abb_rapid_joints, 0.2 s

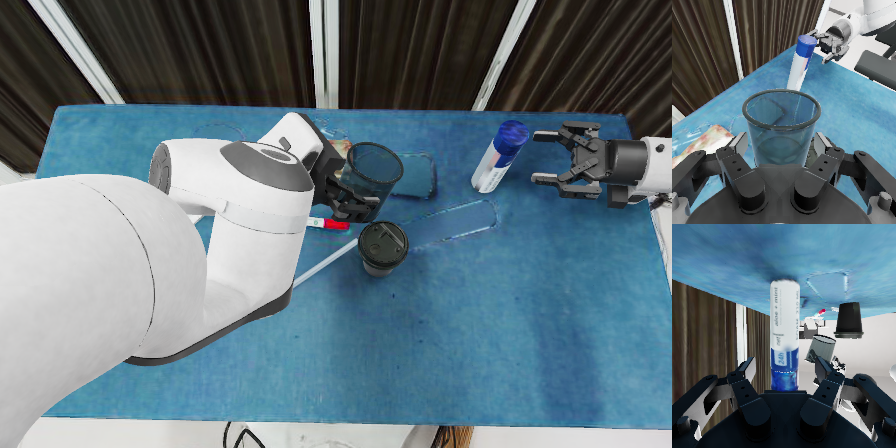R joints -42 64 25 -72 49 92 5, 675 -300 124, 8 98 -17, -100 8 0, 74. L joints -15 11 -5 -131 -96 153 69, 562 6 175, 40 -63 -67, -77 -63 13, 82. Camera 210 2 845, 38 4 -92, 11 -99 0
T_ROB_R: MoveAbsJ [-41.9,63.8,25.1,-72.2,49.4,92.3,5.1], vmax, fine, tool0;
T_ROB_R: g_MoveTo 74.5;
T_ROB_L: MoveAbsJ [-15.1,11.3,-5.0,-130.7,-96.0,153.5,69.4], vmax, fine, tool0;
T_ROB_L: g_MoveTo 82.4;

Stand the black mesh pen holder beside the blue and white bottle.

T_ROB_R: MoveAbsJ [-42.0,63.8,25.1,-72.2,49.4,92.3,5.1], vmax, fine, tool0;
T_ROB_R: g_MoveTo 73.9;
T_ROB_L: MoveAbsJ [-14.3,19.4,-5.3,-123.7,-112.6,148.3,88.9], vmax, fine, tool0;
T_ROB_L: g_MoveTo 42.8;
